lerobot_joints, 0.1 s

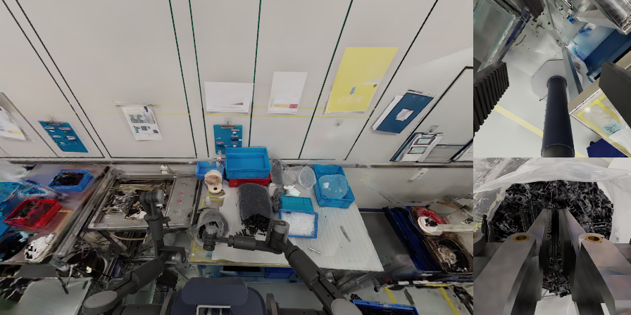R joints -28 112 10 -68 18 87 57, 510 124 115, 66 12 -75, 39 -90 20, 7. L joints -129 -106 88 -104 22 145 -31, 448 411 161, -6 -2 -100, 64 -77 -3, 74. Camera -49 -49 1315, 70 1 -71, 2 -100 1
{"right_j1.pos": -28.0, "right_j2.pos": 112.3, "right_j3.pos": 9.6, "right_j4.pos": -68.3, "right_j5.pos": 17.8, "right_j6.pos": 86.9, "right_j7.pos": 56.5, "right_grip.pos": 9, "left_j1.pos": -128.6, "left_j2.pos": -106.0, "left_j3.pos": 88.0, "left_j4.pos": -104.1, "left_j5.pos": 22.0, "left_j6.pos": 144.7, "left_j7.pos": -30.9, "left_grip.pos": 99}

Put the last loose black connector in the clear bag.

{"right_j1.pos": -28.3, "right_j2.pos": 112.4, "right_j3.pos": 9.5, "right_j4.pos": -67.2, "right_j5.pos": 17.6, "right_j6.pos": 86.0, "right_j7.pos": 56.3, "right_grip.pos": 0, "left_j1.pos": -128.6, "left_j2.pos": -106.0, "left_j3.pos": 88.0, "left_j4.pos": -104.1, "left_j5.pos": 22.0, "left_j6.pos": 144.7, "left_j7.pos": -30.9, "left_grip.pos": 99}
